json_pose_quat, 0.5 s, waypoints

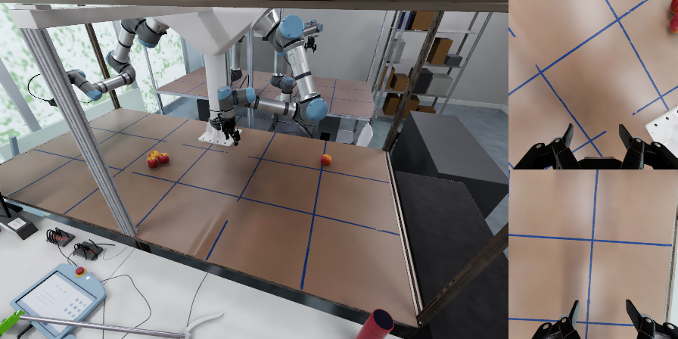R 442 -835 209, 0 -5 -100, 8 -100 5, 87. L 376 261 199, -9 5 -99, -56 -83 1, 88. Camera 1492 742 899, -77 -24 -60, -30 95 1
{"right": {"position": [0.442, -0.835, 0.209], "rotation": [0.023, 0.999, 0.041, -0.002], "gripper": 0.087}, "left": {"position": [0.376, 0.261, 0.199], "rotation": [0.009, -0.955, 0.294, 0.050], "gripper": 0.088}}

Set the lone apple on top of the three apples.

{"left": {"position": [0.344, 0.317, 0.230], "rotation": [0.010, -0.961, 0.269, 0.058]}}
